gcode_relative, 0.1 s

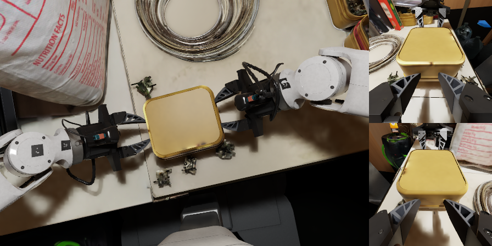R 279 -102 94, -1 75 -67, 99 8 7, 50. L 267 89 97, 11 -76 -64, -99 -8 -7, 49. Camera 165 -43 852, 14 4 -99, -17 -98 -7

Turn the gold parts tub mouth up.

T1 G91 G1 X-3.2 Y0.4 Z1.3 A0.2 B-0.4 C-0.1 S49.8
T2 G91 G1 X-3.3 Y0.4 Z0.1 A-0.4 B-0.5 C-0.2 S49.8
